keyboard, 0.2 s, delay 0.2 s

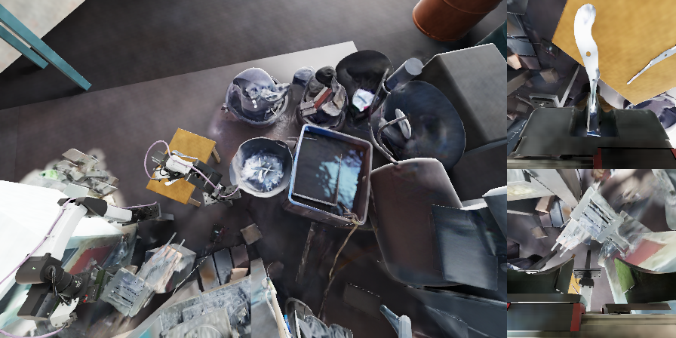R -599 889 -204, 11 88 -46, -97 0 -23, 87. L -381 1151 288, -18 98 -11, -32 5 95, 11. Camera 1477, 1 96 27, 100 -1 0

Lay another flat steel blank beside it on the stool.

L> a8 f16 w23 e8 x11
